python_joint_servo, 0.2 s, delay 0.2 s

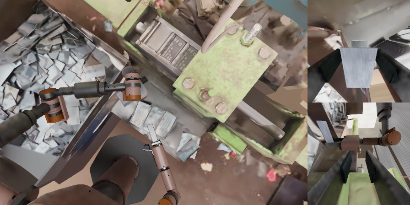R joints 87 -87 -118 -106 -117 -24 31, 385 -10 266, 65 76 0, 1 -1 100, 26. L joints -128 -94 147 -74 -29 98 -30, 510 141 114, 0 0 -100, -44 -90 0, 62. Camera 404 -13 1329, 7 4 -100, 51 -86 0
right.servo_j([1.520, -1.513, -2.051, -1.855, -2.036, -0.425, 0.541])
right.gripper.move(0.026)
left.servo_j([-2.230, -1.632, 2.565, -1.284, -0.511, 1.714, -0.517])
left.gripper.move(0.062)

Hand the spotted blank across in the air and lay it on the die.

right.servo_j([1.564, -1.655, -2.080, -1.737, -2.129, -0.416, 0.522])
left.servo_j([-2.356, -1.675, 2.446, -1.357, -0.556, 1.927, -0.736])
left.gripper.move(0.055)
